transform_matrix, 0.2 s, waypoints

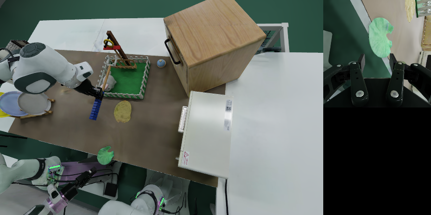R 92 -50 43, 75 -32 -58, 46 -39 80, 50. L 490 -52 223, -2 0 -100, 5 -100 0, 21. Camera 295 -561 810, 29 24 -93, 21 -96 -18
right matrix: 0.484 0.459 0.746 0.092 0.864 -0.388 -0.322 -0.050 0.142 0.800 -0.584 0.043; gripper: 0.050
left matrix: 0.998 0.051 -0.021 0.490 0.051 -0.999 0.003 -0.052 -0.021 -0.004 -1.000 0.223; gripper: 0.021

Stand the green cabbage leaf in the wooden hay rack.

right matrix: 0.378 0.454 0.807 0.107 0.923 -0.253 -0.290 -0.047 0.072 0.854 -0.515 0.029
left matrix: 0.999 0.050 -0.019 0.489 0.050 -0.999 0.003 -0.052 -0.019 -0.004 -1.000 0.224; gripper: 0.000
